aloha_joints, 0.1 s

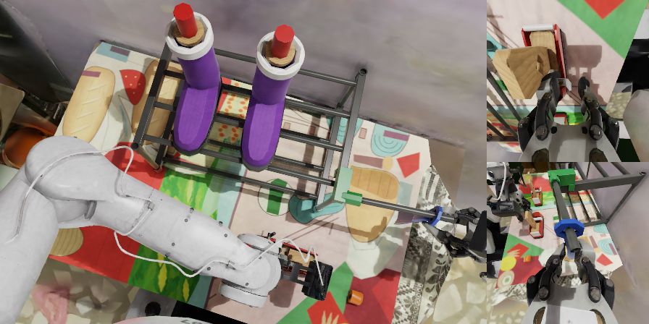R joints -157 29 108 -72 -55 -38 -66, 384 -320 204, 17 90 -39, 98 -17 2, 17. L joints 24 -81 16 -99 35 9 -61, 201 -81 60, 1 -25 -97, -100 -1 -1, 32. Camera 221 -5 960, 21 7 -98, 30 -95 0
[0.418, -1.418, 0.286, -1.735, 0.618, 0.161, -1.070, 0.27, -2.739, 0.511, 1.885, -1.253, -0.957, -0.666, -1.145, 0.14]

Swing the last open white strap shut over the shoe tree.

[0.418, -1.418, 0.286, -1.735, 0.618, 0.161, -1.070, 0.27, -2.736, 0.516, 1.882, -1.266, -0.943, -0.680, -1.127, 0.00]
